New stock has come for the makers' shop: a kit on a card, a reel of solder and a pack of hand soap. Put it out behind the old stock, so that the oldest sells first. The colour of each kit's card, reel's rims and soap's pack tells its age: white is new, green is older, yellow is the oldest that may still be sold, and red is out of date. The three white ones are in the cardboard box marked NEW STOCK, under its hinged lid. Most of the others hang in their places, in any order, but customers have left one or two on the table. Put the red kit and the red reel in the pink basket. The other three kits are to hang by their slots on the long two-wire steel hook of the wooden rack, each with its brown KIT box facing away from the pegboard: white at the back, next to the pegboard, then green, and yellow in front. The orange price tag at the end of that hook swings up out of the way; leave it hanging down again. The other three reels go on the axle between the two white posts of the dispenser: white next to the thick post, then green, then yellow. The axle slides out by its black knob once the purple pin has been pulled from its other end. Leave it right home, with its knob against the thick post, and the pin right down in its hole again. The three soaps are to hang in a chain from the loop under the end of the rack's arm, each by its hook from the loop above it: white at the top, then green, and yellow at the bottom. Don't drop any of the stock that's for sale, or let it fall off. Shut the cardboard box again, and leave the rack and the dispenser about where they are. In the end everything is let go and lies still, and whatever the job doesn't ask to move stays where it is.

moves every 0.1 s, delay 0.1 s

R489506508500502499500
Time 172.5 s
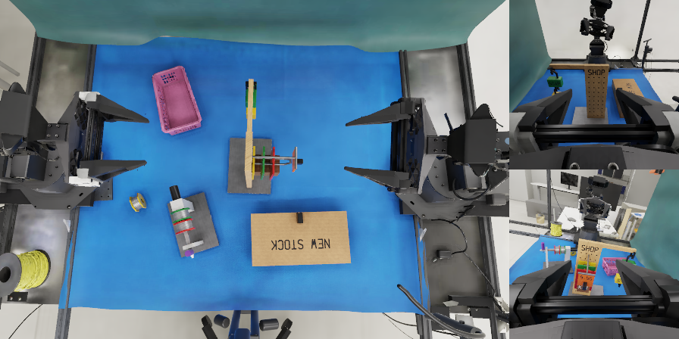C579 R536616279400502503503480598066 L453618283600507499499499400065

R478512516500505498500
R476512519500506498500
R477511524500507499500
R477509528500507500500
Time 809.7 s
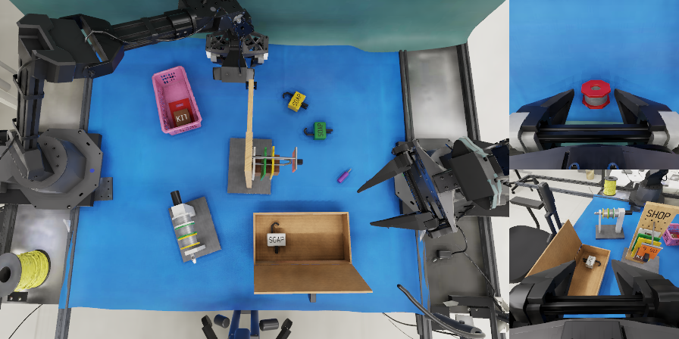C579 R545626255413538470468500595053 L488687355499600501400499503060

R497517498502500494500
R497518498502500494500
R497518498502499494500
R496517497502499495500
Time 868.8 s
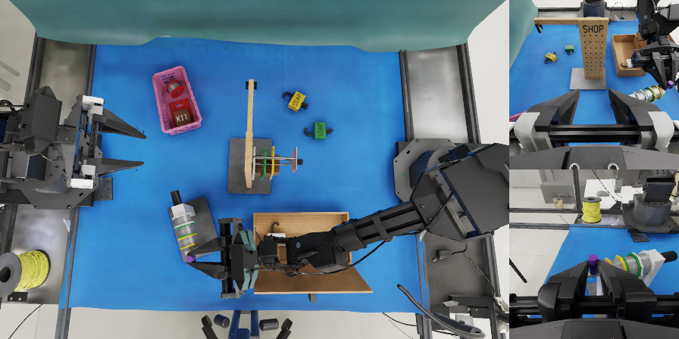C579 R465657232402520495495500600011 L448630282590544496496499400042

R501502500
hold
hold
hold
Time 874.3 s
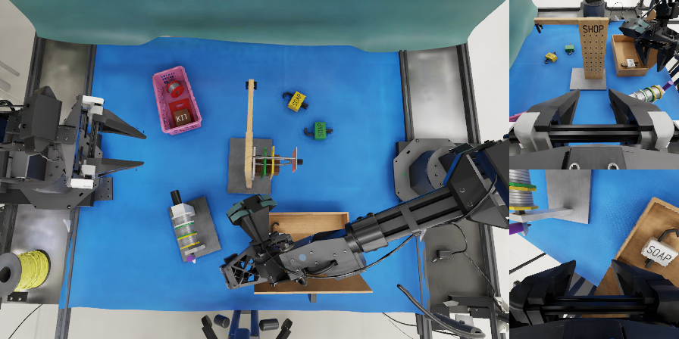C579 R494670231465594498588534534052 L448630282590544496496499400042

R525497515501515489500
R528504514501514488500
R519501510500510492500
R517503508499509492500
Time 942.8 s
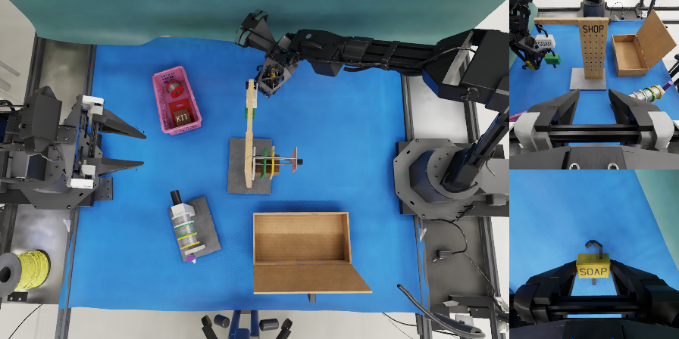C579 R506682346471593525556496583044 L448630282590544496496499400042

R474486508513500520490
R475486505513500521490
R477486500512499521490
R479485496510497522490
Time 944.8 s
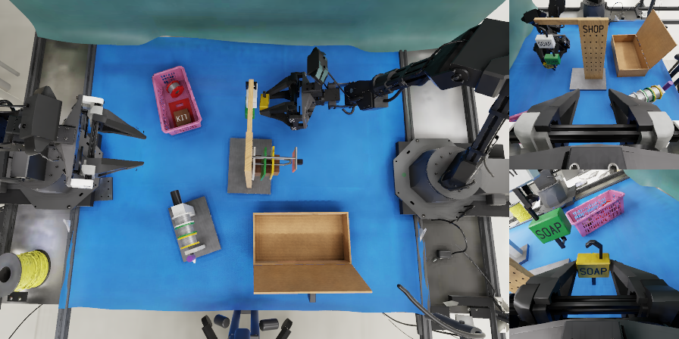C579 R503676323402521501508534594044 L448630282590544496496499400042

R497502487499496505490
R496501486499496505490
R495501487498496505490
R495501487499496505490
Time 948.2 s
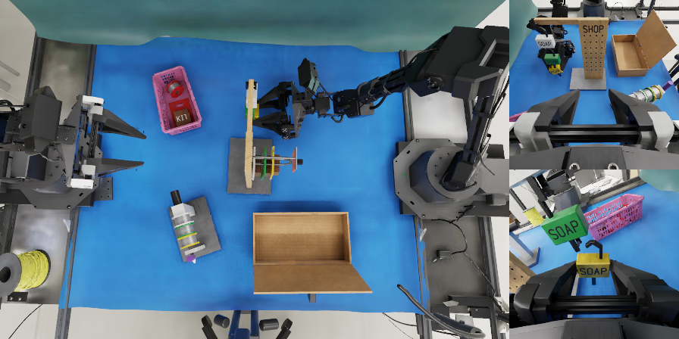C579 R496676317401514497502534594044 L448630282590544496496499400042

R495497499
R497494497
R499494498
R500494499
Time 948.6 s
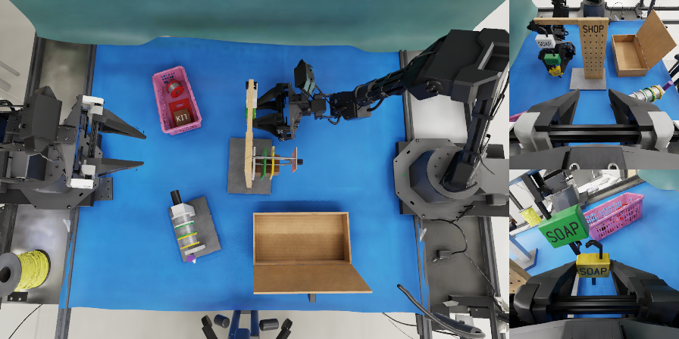C579 R495676316401516498503534594044 L448630282590544496496499400042

R499492502
R498491502
R498492502
R498491501
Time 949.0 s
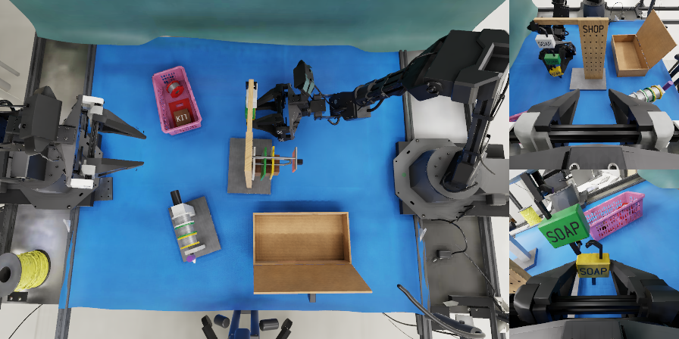C579 R495677316401516498504535594044 L448630282590544496496499400042

R499492501
R499492501
R499492501
R499492501
R499492501
R499494501
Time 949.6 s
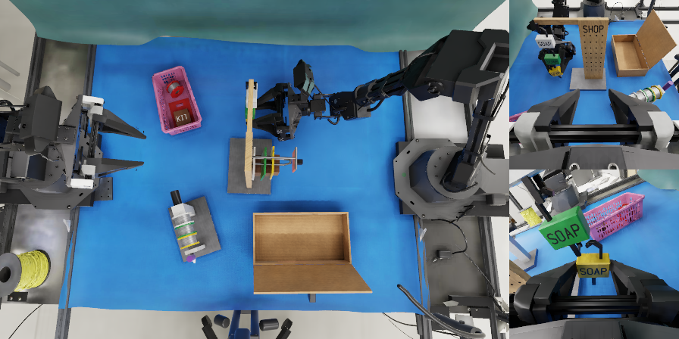C579 R495676316401516498504535594044 L448630282590544496496499400042

R499496501
R500498501
hold
hold
R500498501
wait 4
R501500496
R502501492
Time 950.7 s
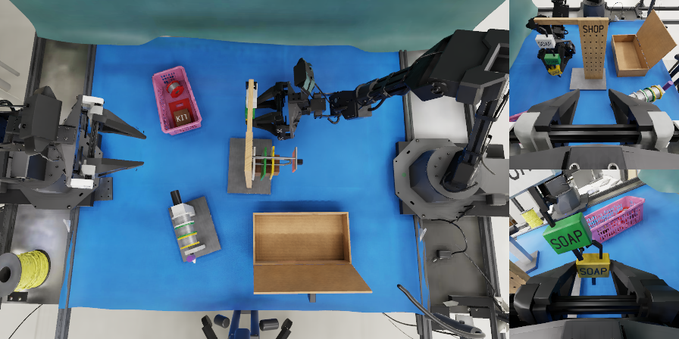C579 R494674316401515498503535594044 L448630282590544496496499400042

R501500489
R502502486
R502502486
R502502487
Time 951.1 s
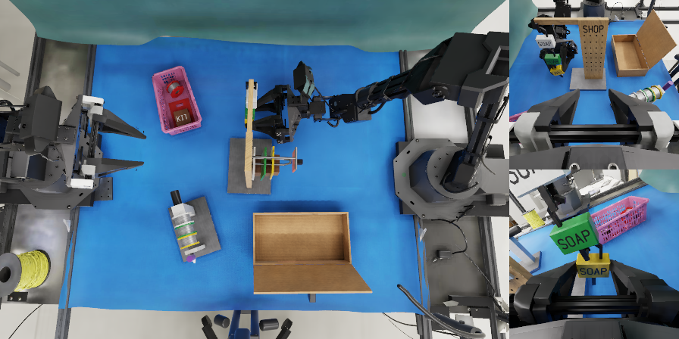C579 R494674313401515498503535594044 L448630282590544496496499400042

R502502490
R503503494
R503505499507500498490
R504508502512501498490
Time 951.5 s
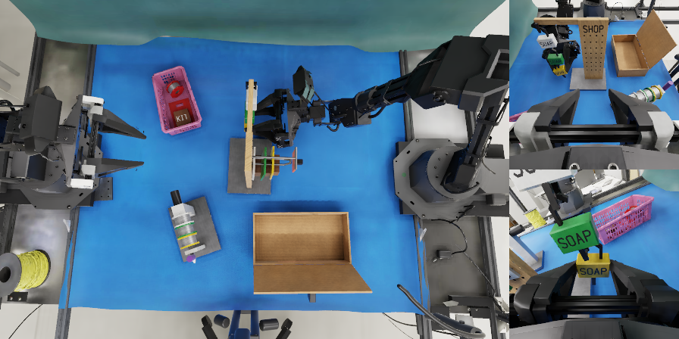C579 R494674312401515498503532595044 L448630282590544496496499400042

R504508502510501498490
R503508502511501498490
R502508503514501498490
R502508502511500498490
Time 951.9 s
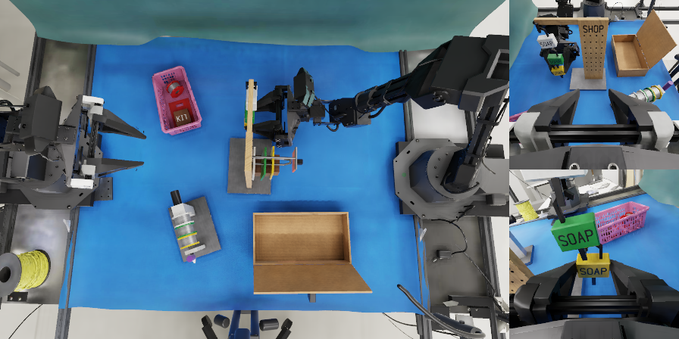C579 R494674314401515502505516599044 L448630282590544496496499400042

R502510502511500498490
R502511504514500497490
R502510503510501498490
R503511501504501498490
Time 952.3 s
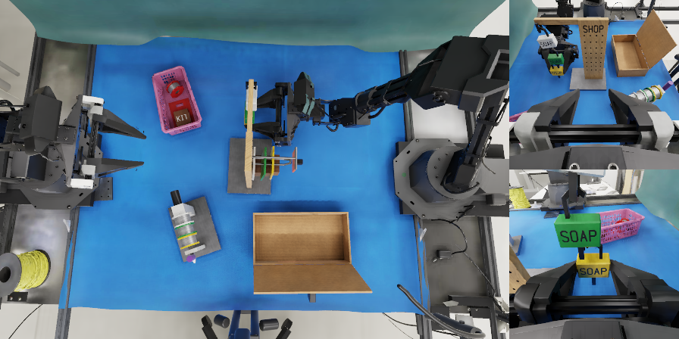C579 R494674315401515504505500600044 L448630282590544496496499400042

R502509499
R502509499
R502510498
R502510498
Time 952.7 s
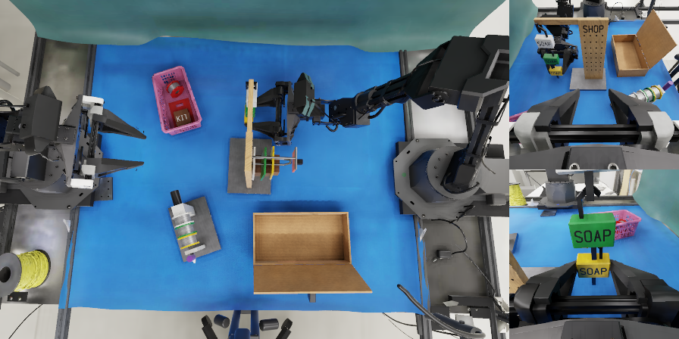C579 R494674316401514505505499600044 L448630282590544496496499400042

R502510498
R502510498
R502509498
R502509498
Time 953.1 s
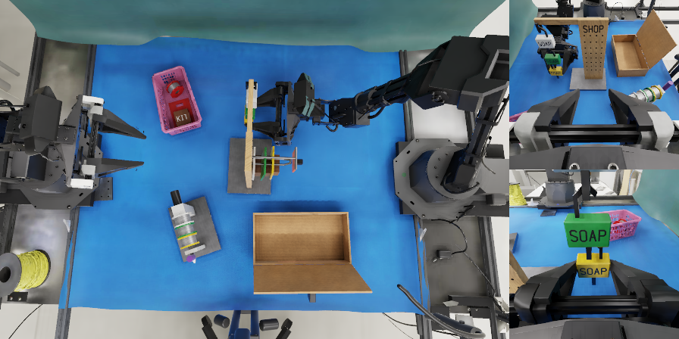C579 R494675316401515505505499600044 L448630282590544496496499400042

R502509497
R502509497
R502509498
R502507498
R501504498
R502504499
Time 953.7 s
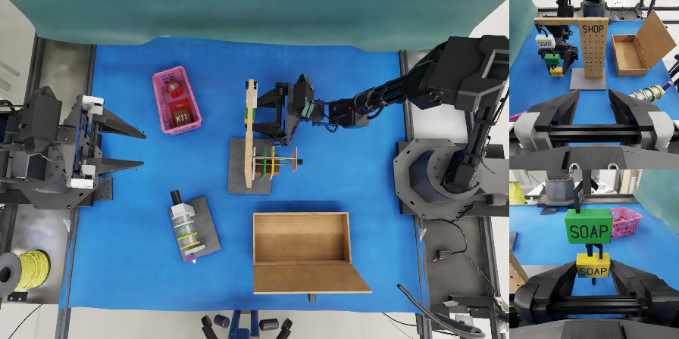C579 R494676315401515505505500600044 L448630282590544496496499400042

R502504499
R502504499
R502504499
R502504499
R502505499
R501502499
R501502499
R501502499
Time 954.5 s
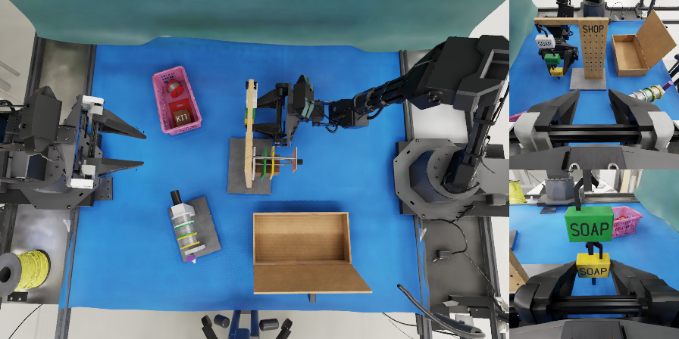C579 R494676315401516505505500600044 L448630282590544496496499400042

hold
R501501499499500499518
R501501500499500499518
R501502499500500499513
hold
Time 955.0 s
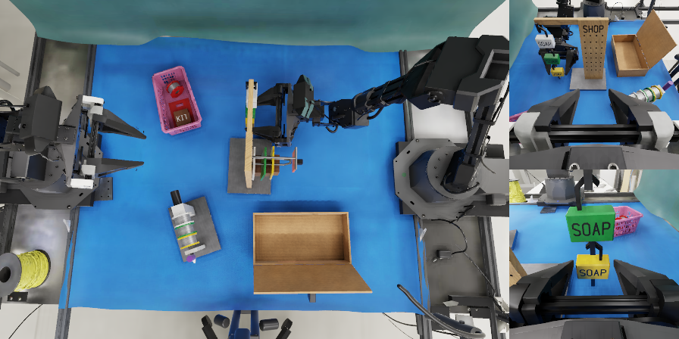C579 R494676315401516505505500600060 L448630282590544496496499400042

hold
hold
hold
hold
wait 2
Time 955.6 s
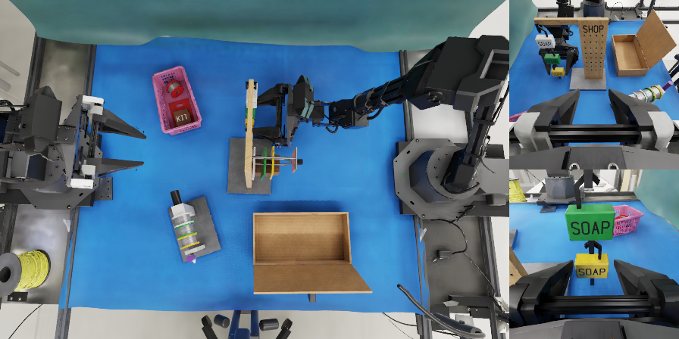C579 R494677315402516505505500600060 L448630282590544496496499400042

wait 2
R511496500
R522493499
R523473498503501502500
R519456499506502502500
R515444495509502502500
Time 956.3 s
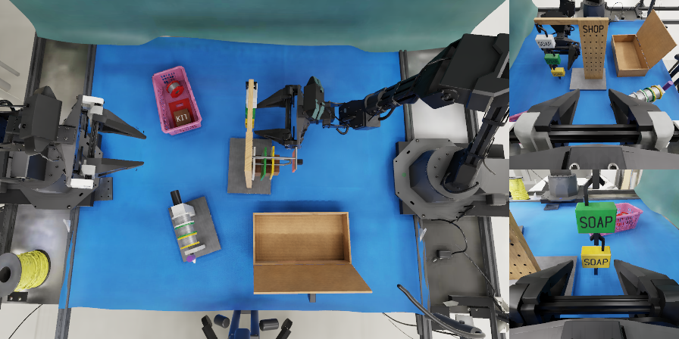C579 R501671313402517506505498600060 L448630282590544496496499400042

R513442492510503501500
R512441490510504500500
R512443488510504499500
R509447489510504496500
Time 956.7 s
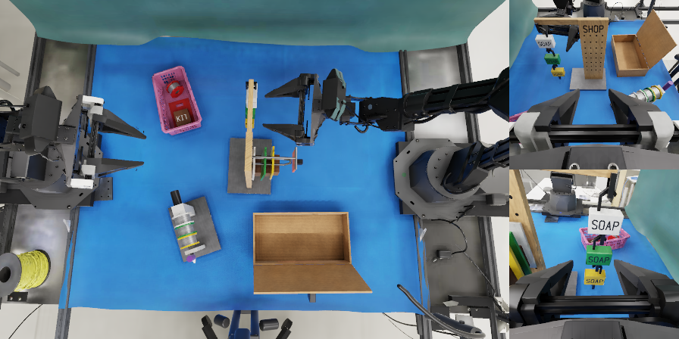C579 R506651310402516512509485598060 L448630282590544496496499400042

R505451490510504494500
R500455489509504492500
R494456490509504491500
R488457488508503490500
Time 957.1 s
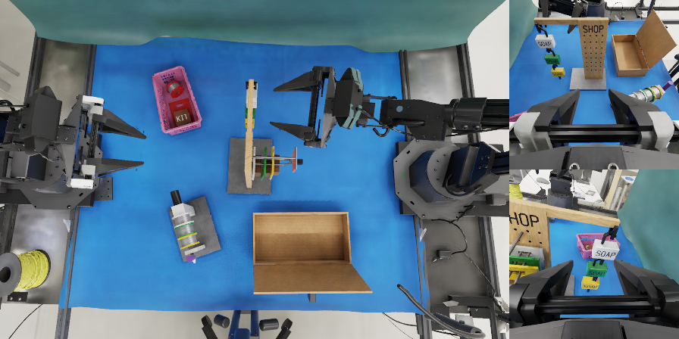C579 R507637306405525518511472595060 L448630282590544496496499400042

R485458487507502489500
R483461482506500486500
R483462479505498485500
R485466475505495484500
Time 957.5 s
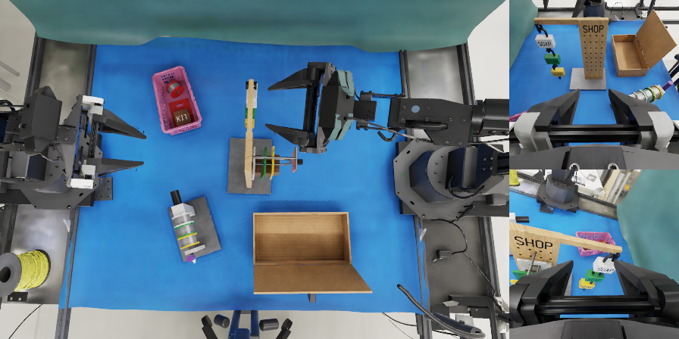C579 R503627300411541521505462592060 L448630282590544496496499400042

R487469472505493484500
R491475468504492484500
R494481465505490484500
R497488464505488485500
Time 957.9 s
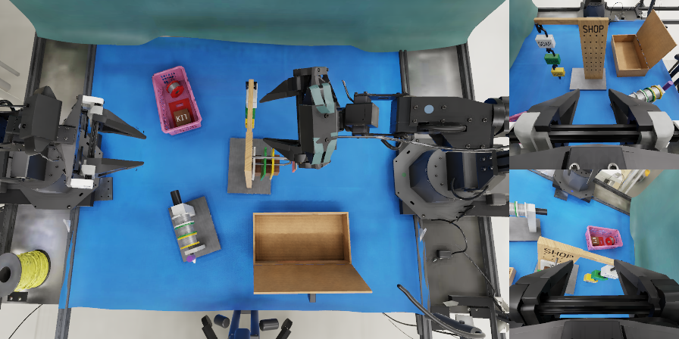C579 R502620289420558516486456589060 L448630282590544496496499400042

R500492463505487485500
R503497462505486487500
R505501461505485488500
R508505461504485489500
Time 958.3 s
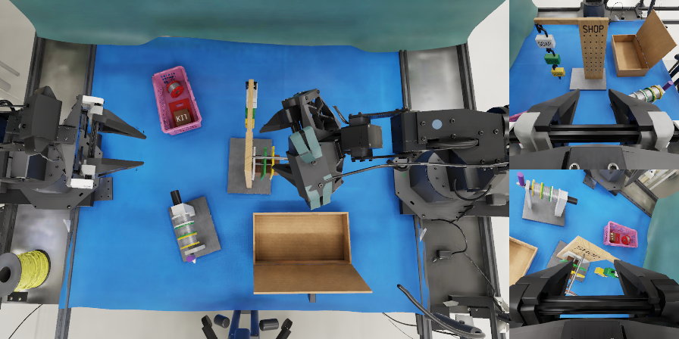C579 R505621275430571507462455581060 L448630282590544496496499400042

R510508463504485490500
R506505474503490494500
R506507475502490494500
R508510472502488493500
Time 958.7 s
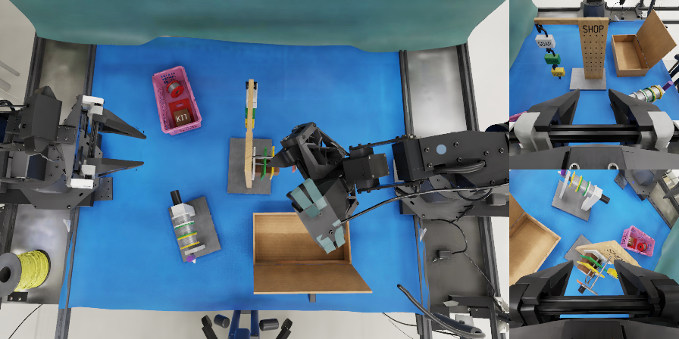C579 R509624265437578500446456572060 L448630282590544496496499400042

R507509474502490494500
R509511472502489492500
R510513469502488490500
R508512475502491491500
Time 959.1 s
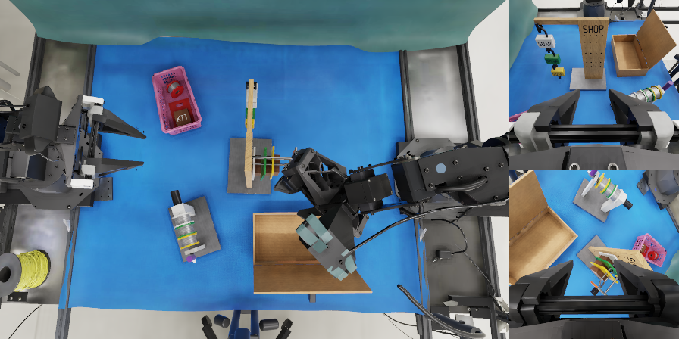C579 R514630255447584494431461561060 L448630282590544496496499400042

R506507471502490491500
R505505466502489489500
R502501473501491492500
R502501471502491491500
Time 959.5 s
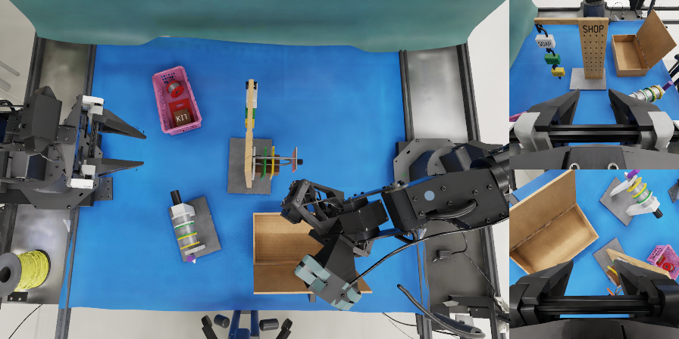C579 R518634245459591490419469550060 L448630282590544496496499400042

R502501468503490489500
R506503462505489486500
R508502458505488485500
R509502460505487484500
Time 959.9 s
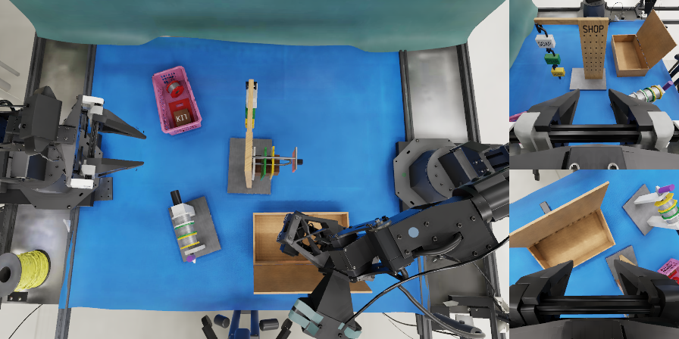C579 R521636234476597492410481538060 L448630282590544496496499400042

R510503463505487484500
R513505466505487485500
R515506466504486486500
R516507469503486487500
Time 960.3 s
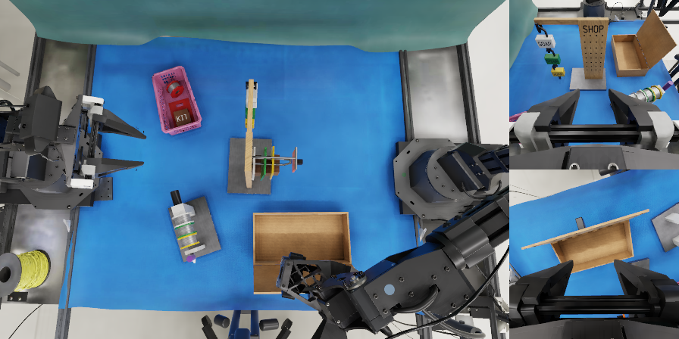C579 R526639222497600497402498522060 L448630282590544496496499400042

R515507475503488489500
R513506480502490491500
R506501487501494496500
R505500490500495497500
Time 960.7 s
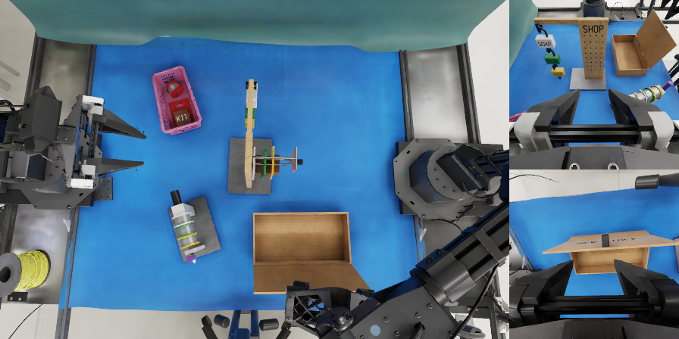C579 R532643216510600501401509510060 L448630282590544496496499400042

R505501491499495497500
R505501491499495496500
R505500491500496497500
R504500491500496497500
